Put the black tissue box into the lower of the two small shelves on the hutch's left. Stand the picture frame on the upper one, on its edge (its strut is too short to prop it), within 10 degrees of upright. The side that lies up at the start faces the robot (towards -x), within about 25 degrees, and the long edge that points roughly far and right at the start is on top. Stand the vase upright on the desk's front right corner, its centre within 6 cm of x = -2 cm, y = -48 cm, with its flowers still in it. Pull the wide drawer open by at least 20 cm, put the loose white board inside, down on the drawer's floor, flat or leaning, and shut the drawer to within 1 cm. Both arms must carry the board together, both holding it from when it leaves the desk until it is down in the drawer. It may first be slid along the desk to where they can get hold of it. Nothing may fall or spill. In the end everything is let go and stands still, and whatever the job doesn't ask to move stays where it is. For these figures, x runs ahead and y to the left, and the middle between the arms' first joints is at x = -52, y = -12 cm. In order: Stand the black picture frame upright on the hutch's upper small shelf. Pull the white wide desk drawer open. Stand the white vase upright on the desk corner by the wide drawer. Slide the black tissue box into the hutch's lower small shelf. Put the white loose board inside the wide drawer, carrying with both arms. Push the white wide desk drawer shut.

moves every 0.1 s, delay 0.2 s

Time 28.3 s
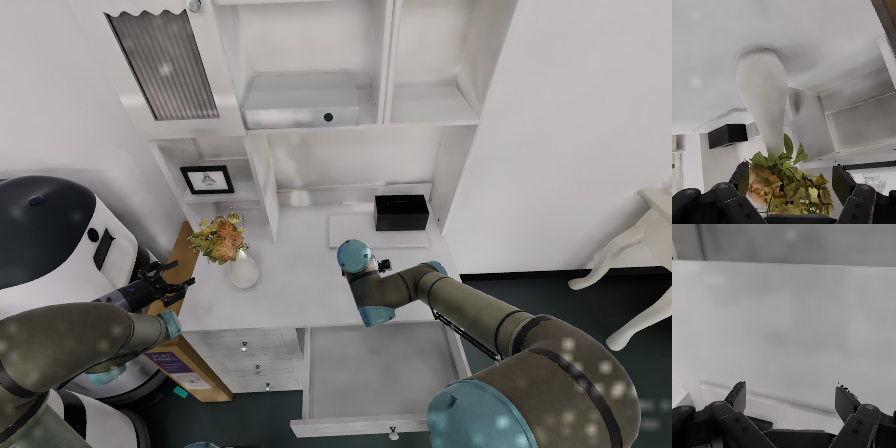C547 R523709399517587546402520498084 L387697384558525577424483563078

R497492587499500507500 L526520511500497486500
R496498585499500506500 L528519523500498490500
R495502583499500505500 L528518530499498492500
R494511581499500505500 L523513529500499495500
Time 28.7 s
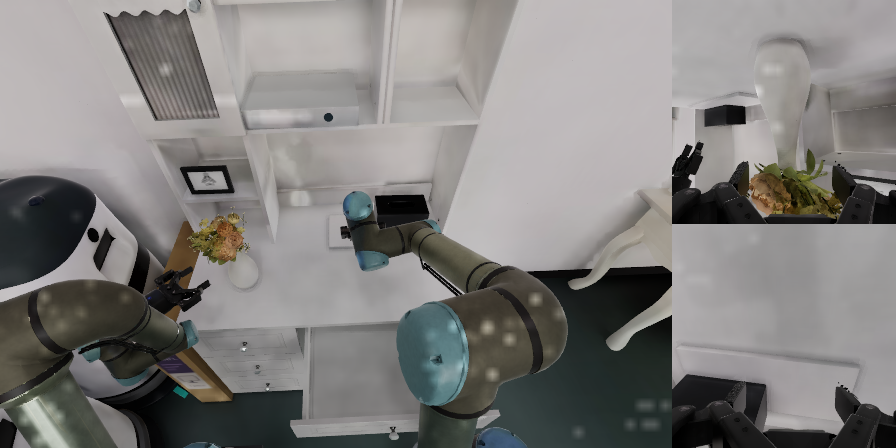C547 R521705432509589545401511499084 L396704388558515580420496559078

R493515579499500505500 L518509521500499496500
R492524575500500504500 L509504510
R491528573500500503500 L504502504
R490536569500500503500
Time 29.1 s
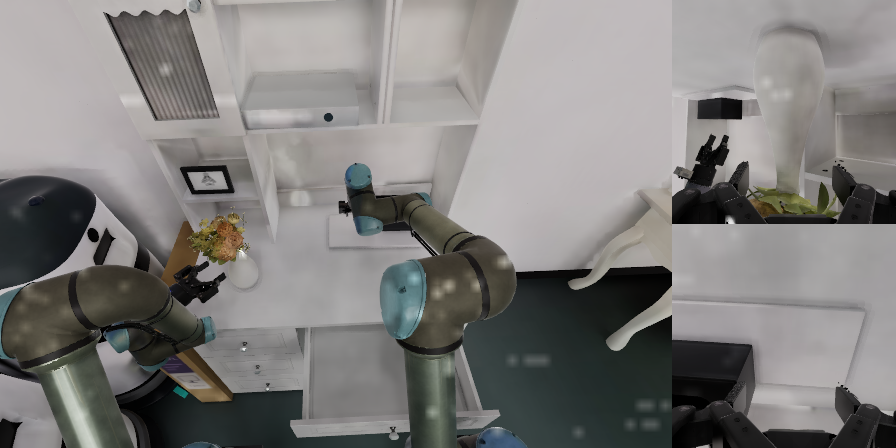C547 R517709461504590544400505499084 L402708397558512581419500558078

R490539569
R490538561499500502500
R492534555499500502500
R494525539
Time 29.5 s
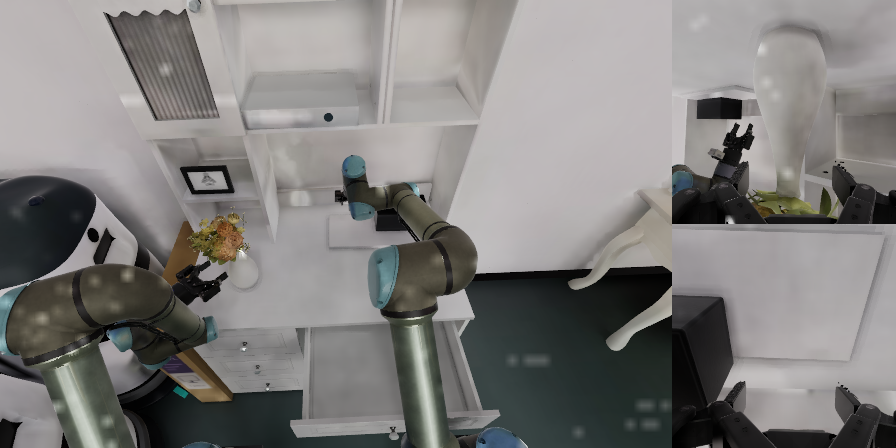C547 R512723489501590544400502499084 L402708397558512581419500558078

R496519528
R498510512
R499506504
R500503499
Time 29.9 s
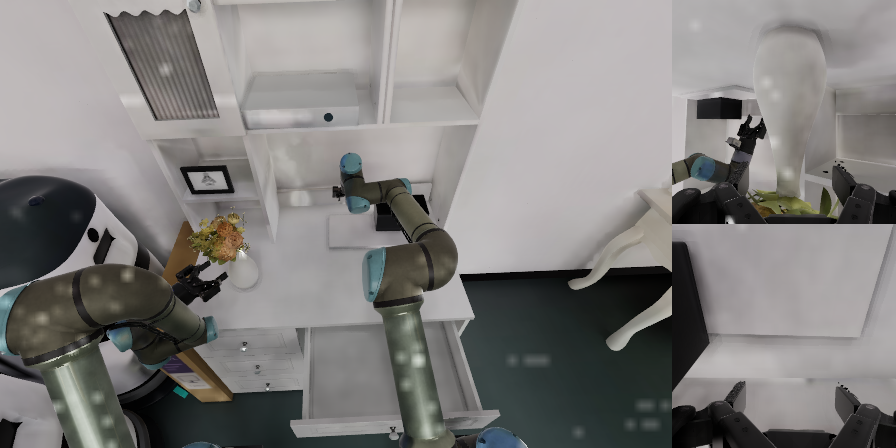C547 R511728498500590544400500499084 L402708397558512581419500558078

hold
hold
hold
R499510501 L505501507
